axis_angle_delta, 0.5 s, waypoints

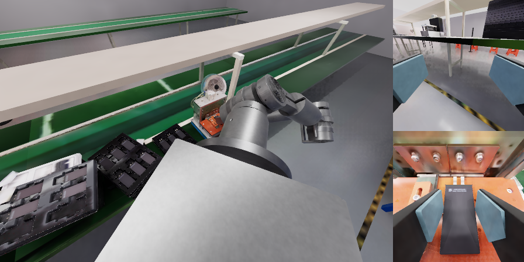R 147 -744 136, 58 -40 -71, -55 -83 1, 41. L 330 399 -24, 100 0 -2, 0 -100 1, 82. Base. Head -67 50. Camera 38 -57 784, 24 -60 -76, -92 -39 1

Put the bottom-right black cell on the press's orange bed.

right position: 0.4 -0.3 0.0; gripper: 3.5
left position: 0.0 0.0 0.1; rotation: 0.09 -0.18 -0.98 0.1
base: 0.0 0.0 0.0
head: 0.2 0.0
